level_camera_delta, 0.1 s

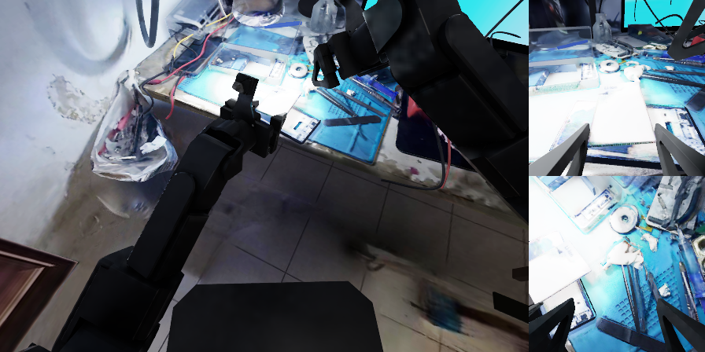R 131 285 392, -25 85 47, 88 0 47, 79. L 8 339 348, 52 23 82, 85 -1 -53, 62. Base. Camera 374, 0 86 51, 100 0 0

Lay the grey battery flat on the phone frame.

R500500500500500500499 L504500494500502500488 B500500500
